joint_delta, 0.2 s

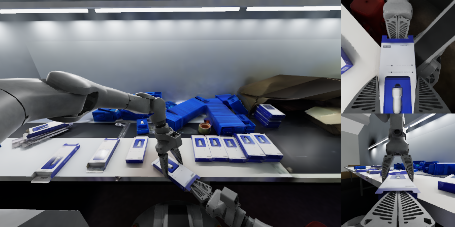R joints -105 -23 -13 -77 20 37 40, 178 -52 13, 67 74 0, 74 -67 -1, 0. L joints -5 20 119 -63 -31 -11 -65, 239 17 24, -23 -25 -94, -74 67 0, 98. Base. Camera -242 26 593, 89 1 -47, 1 -100 -1

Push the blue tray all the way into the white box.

R497498502502502508505500 L500500500500500500500498 B500500500
